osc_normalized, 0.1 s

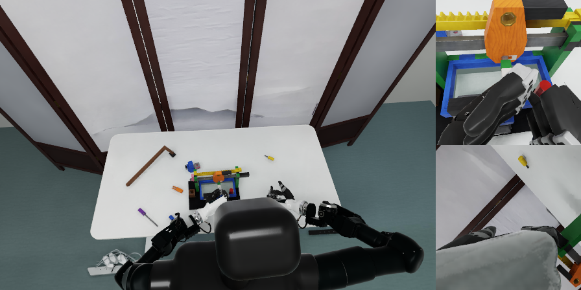R 386 -224 157, 99 4 -16, -14 70 -70, 35, tips -18 137 187, -13 184 188, -25 143 149, -46 148 144, -68 151 138. L 401 21 90, 83 -10 -54, -8 -99 7, 13, tips 45 122 189, 46 178 194, 49 130 148, 69 134 140, 89 138 129. Camera -104 41 1182, 57 -2 -82, -4 -100 -1

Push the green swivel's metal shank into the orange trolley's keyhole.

[0.000, 0.000, 0.000, 0.000, 0.000, 0.000, 0.16, 0.000, 0.000, 0.000, 0.000, 0.000, 0.000, 0.000, 0.000, 0.000, 0.000, 0.000, 0.000, 0.000, 0.000, 0.000, -0.001, 0.000, -0.003, 0.000, 0.000, 0.000, 0.62, 0.000, 0.000, 0.000, 0.000, 0.000, 0.000, 0.000, 0.000, 0.000, 0.000, 0.000, 0.000, 0.000, 0.000, 0.000]
